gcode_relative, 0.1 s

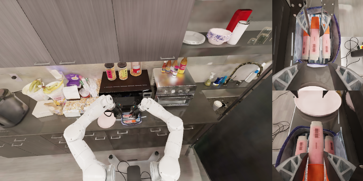R 514 16 82, -2 67 -74, 100 3 0, 24. L 502 96 142, 5 -41 -91, -100 -2 -4, 37. Camera -96 -18 1129, 67 -4 -74, -6 -100 -1

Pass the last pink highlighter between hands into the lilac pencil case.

T1 G91 G1 X-0.1 Y-0.1 Z-9.4 A-0.1 B0.1 C0.0 S0.0
T2 G91 G1 X-3.7 Y15.5 Z1.7 A-2.6 B0.6 C-0.2 S38.1
